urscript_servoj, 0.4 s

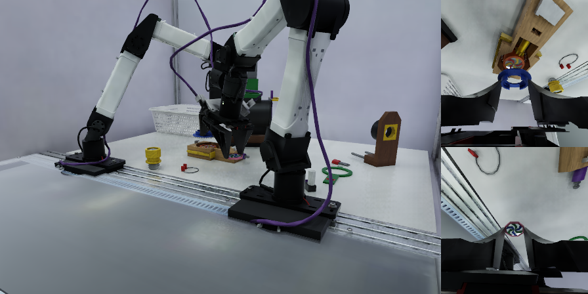R joints 58 76 48 -47 -2 -10, 118 -106 77, 10 24 -96, 93 -36 1, 45. L joints -41 118 97 -70 1 28, 280 81 88, -2 0 -100, -93 -37 2, 62. Camera -598 -497 284, 83 50 -23, 51 -86 0
servoj([1.0203, 1.3343, 0.8436, -0.8227, -0.0385, -0.1756]) # right
rq_move(122) # right
servoj([-0.7229, 2.0585, 1.6998, -1.2281, 0.0131, 0.4809]) # left
rq_move(72) # left

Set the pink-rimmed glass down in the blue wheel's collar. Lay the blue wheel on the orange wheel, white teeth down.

servoj([1.0203, 1.3343, 0.8436, -0.8217, -0.0385, -0.1756]) # right
rq_move(254) # right
servoj([-0.7360, 2.0542, 1.6464, -1.1207, 0.0029, 0.4749]) # left
rq_move(194) # left
